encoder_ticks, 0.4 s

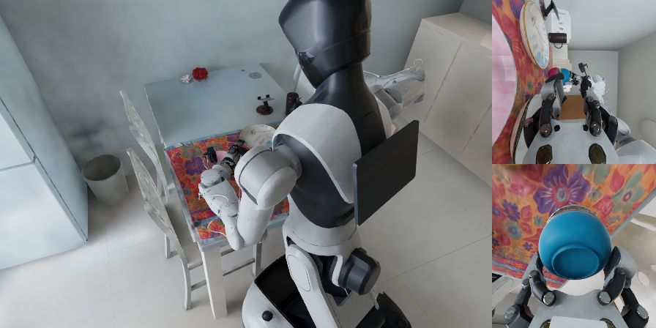R joints -59 -4 49 -113 -12 14 66, 339 -400 112, 17 1 -98, 25 -97 3, 115. L joints 73 -89 -74 -71 -10 -12 -55, 440 -50 146, 37 -93 5, 4 7 100, 30. Camera -378 630 1054, 55 -47 -69, -65 -76 0
1375,1998,2604,758,1916,2209,2798,115,2873,1039,1211,1238,1936,1913,1424,30

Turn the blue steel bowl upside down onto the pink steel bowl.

1378,1970,2601,778,1895,2205,2803,75,2873,1039,1211,1238,1936,1913,1424,30
